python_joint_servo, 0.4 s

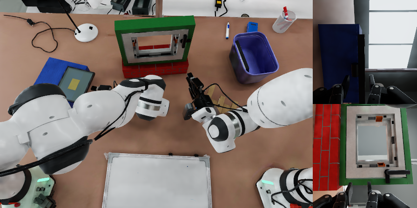R joints 50 24 4 -148 -148 96 84, 448 -147 161, 92 38 2, -2 0 100, 31. L joints -72 56 14 -94 43 75 118, 399 288 111, 25 97 0, 0 0 100, 40. Camera 0 2 927, 38 0 -93, 1 -100 1
right.servo_j([0.874, 0.415, 0.071, -2.590, -2.581, 1.669, 1.475])
right.gripper.move(0.031)
left.servo_j([-1.249, 0.972, 0.250, -1.649, 0.749, 1.305, 2.065])
left.gripper.move(0.040)

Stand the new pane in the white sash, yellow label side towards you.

right.servo_j([0.874, 0.410, 0.071, -2.596, -2.577, 1.670, 1.474])
right.gripper.move(0.032)
left.servo_j([-1.243, 0.936, 0.267, -1.718, 0.761, 1.341, 2.056])
